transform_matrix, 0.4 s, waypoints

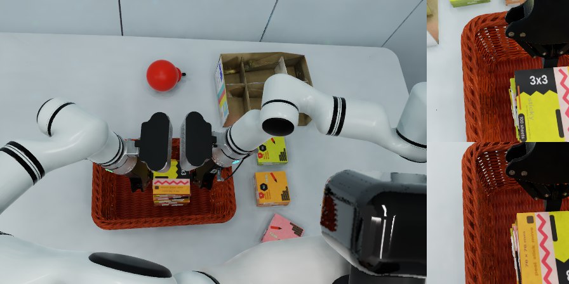R 266 100 114, -3 30 -95, 100 -8 -5, 0. L 273 198 115, 7 -32 -95, -99 7 -10, 0. Camera 3 205 928, 39 -17 -91, -9 -98 15
right matrix: 0.095 0.995 -0.026 0.266 0.949 -0.083 0.304 0.100 0.300 -0.053 -0.952 0.114; gripper: 0.000
left matrix: -0.101 -0.992 0.069 0.273 -0.946 0.074 -0.316 0.198 0.309 -0.097 -0.946 0.115; gripper: 0.000

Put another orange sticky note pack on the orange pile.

right matrix: 0.095 0.995 -0.016 0.267 0.938 -0.084 0.337 0.108 0.334 -0.047 -0.941 0.131
left matrix: -0.111 -0.991 0.072 0.271 -0.936 0.079 -0.344 0.188 0.335 -0.106 -0.936 0.131
